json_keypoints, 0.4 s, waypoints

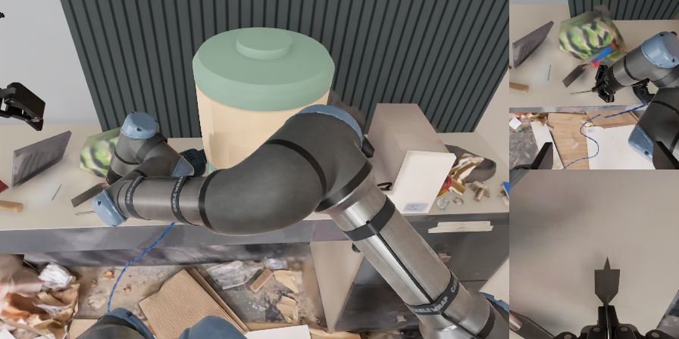R 565 362 19, 1 44 -90, -98 -18 -10, 5. L 371 367 428, 47 -1 -88, 1 -100 2, 88. Camera -109 0 774, 74 -4 -68, -3 -100 3
{"right": {"points": [563.5, 308.6, 126.5, 577.2, 363.8, 20.0, 552.5, 359.3, 17.5]}, "left": {"points": [314.7, 368.0, 533.5, 371.7, 312.8, 428.7, 370.6, 420.4, 426.7]}}

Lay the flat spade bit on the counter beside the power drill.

{"right": {"points": [563.7, 308.8, 126.4, 585.8, 365.6, 20.8, 544.3, 357.9, 16.5]}}
